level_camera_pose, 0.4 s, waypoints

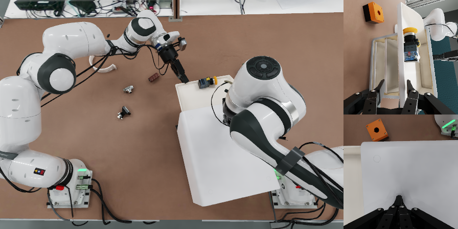R 189 731 246, 1 100 -1, 22 -1 -98, 0. L 41 812 462, 52 33 -79, 7 -94 -34, 45. Camera 1035, -2 94 35, 100 2 0
R547683311501600499522499402000 L510703366552533421507406466045

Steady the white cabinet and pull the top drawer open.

R548675311500600499520499402040 L498701374547551428521414453084
